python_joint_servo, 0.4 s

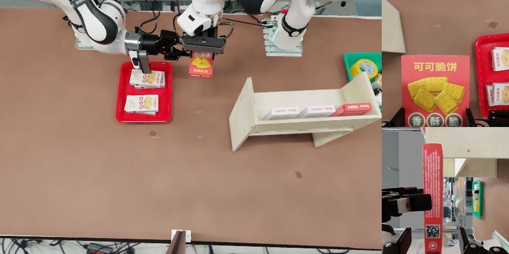R joints 34 -3 11 -145 133 118 -64, 317 6 336, 9 100 0, 0 0 -100, 64. L joints -14 5 -40 -105 5 111 -51, 362 56 344, 7 -2 -100, -8 -100 1, 75. Camera 866 21 1045, -32 0 -95, -2 100 1
right.servo_j([0.590, -0.047, 0.199, -2.533, 2.323, 2.058, -1.109])
right.gripper.move(0.064)
left.servo_j([-0.247, 0.079, -0.695, -1.838, 0.088, 1.942, -0.891])
left.gripper.move(0.075)

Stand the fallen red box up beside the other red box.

right.servo_j([0.600, -0.013, 0.211, -2.492, 2.357, 2.083, -1.131])
left.servo_j([-0.264, 0.138, -0.694, -1.780, 0.136, 1.925, -0.912])
